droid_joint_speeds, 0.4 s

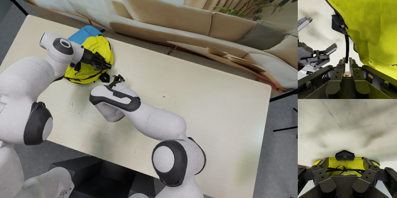R joints -25 65 61 -120 31 200 40, 583 140 37, 37 66 -66, -86 50 1, 78. L joints -10 42 22 -99 -73 111 -118, 662 162 79, 12 -74 -66, 83 44 -35, 9. Camera 324 -178 1003, 23 7 -97, 28 -96 0

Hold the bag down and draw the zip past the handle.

[0.01, 0.01, -0.01, 0.02, 0.00, 0.00, 0.00, 0.08, 0.01, 0.01, 0.00, 0.01, 0.00, 0.00, 0.00, 1.00]
